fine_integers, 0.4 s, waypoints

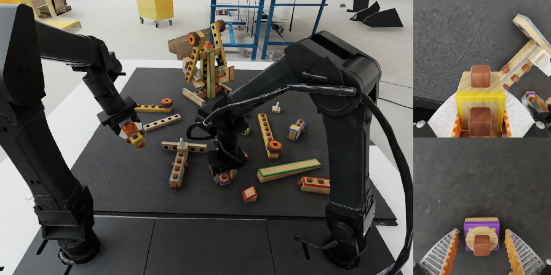R 232 -44 25, -1 -1 -100, 33 -94 0, 46. L 291 232 144, 2 -30 -95, 56 -79 25, 31. Camera -218 11 557, 77 0 -64, 1 -100 1
23188,-4428,2492,30921,5226,-124,4637,29109,23179,14396,27189,8451,-1072,3120

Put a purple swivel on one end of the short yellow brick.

23306,-4376,1578,30930,5313,-70,4524,29103,23177,14412,27197,8440,-1083,1919
